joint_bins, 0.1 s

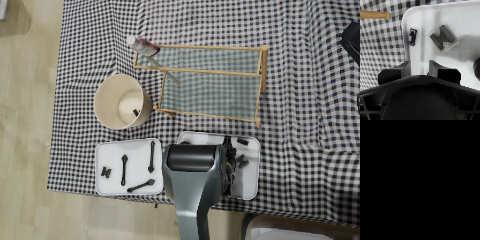R joints 33 125 -77 -19 -43 87, 486 88 516, 69 72 -1, -23 23 94, 51. L joints 3 158 -41 0 -41 -83, 290 305 75, 36 1 -93, -93 7 -36, 33. Camera 296 211 931, 11 31 -95, 8 -95 -30

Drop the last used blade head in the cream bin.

128 128 128 128 128 128 148 127 129 127 128 128 128 95
